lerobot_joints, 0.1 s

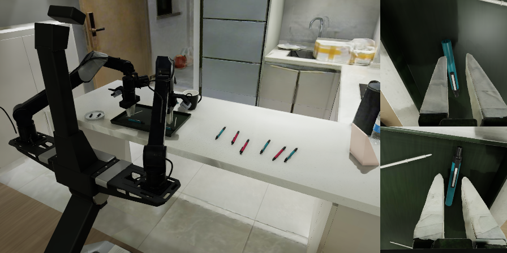R joints 28 150 -128 64 -4 105, 418 -123 49, 4 -1 -100, -98 -21 -4, 17. L joints -33 153 -132 66 9 -119, 403 104 50, 8 10 -99, 100 -6 7, 19. Camera -577 -764 662, 78 41 -48, 47 -88 0
{"right_j1.pos": 27.7, "right_j2.pos": 150.1, "right_j3.pos": -127.8, "right_j4.pos": 63.9, "right_j5.pos": -3.7, "right_j6.pos": 105.2, "right_grip.pos": 17, "left_j1.pos": -33.0, "left_j2.pos": 152.7, "left_j3.pos": -131.9, "left_j4.pos": 65.8, "left_j5.pos": 9.5, "left_j6.pos": -118.6, "left_grip.pos": 19}

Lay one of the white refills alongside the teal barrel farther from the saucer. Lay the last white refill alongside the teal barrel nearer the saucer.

{"right_j1.pos": 28.0, "right_j2.pos": 150.4, "right_j3.pos": -129.5, "right_j4.pos": 63.9, "right_j5.pos": -5.2, "right_j6.pos": 96.4, "right_grip.pos": 18, "left_j1.pos": -33.1, "left_j2.pos": 152.5, "left_j3.pos": -131.6, "left_j4.pos": 64.7, "left_j5.pos": 11.7, "left_j6.pos": -109.4, "left_grip.pos": 18}
